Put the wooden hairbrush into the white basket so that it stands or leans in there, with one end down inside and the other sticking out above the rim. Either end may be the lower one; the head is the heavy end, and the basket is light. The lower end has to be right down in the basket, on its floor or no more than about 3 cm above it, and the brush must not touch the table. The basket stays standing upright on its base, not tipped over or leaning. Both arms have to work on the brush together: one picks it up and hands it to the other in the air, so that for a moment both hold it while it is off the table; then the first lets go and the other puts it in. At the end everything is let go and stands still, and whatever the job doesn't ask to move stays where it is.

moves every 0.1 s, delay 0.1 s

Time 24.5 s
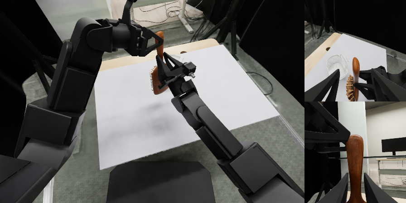C561 R505580338452461578583507555026e581605244 L503567340580539545556478420050e422591267

L508504504
L507504503
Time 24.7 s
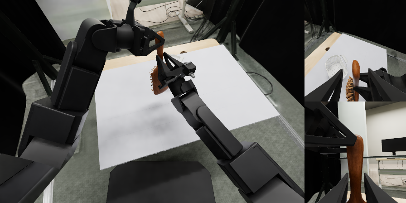C561 R505580338452461578583507555026e581605244 L504568341580540545556478420044e423591268

L507505504
L506505503
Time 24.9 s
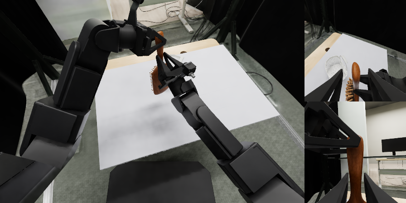C561 R505580338452461578583507555026e581605244 L506568341580539545556478420044e425591269

L505504503
L503502502500500500460
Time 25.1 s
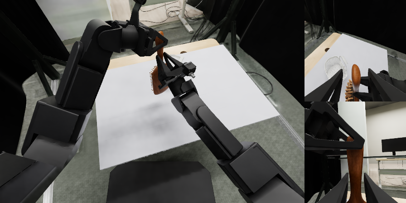C561 R505580338452461578583507555026e581605244 L507569342580540545556478420044e425591269

L502501501500500500460
L500501500500500501470
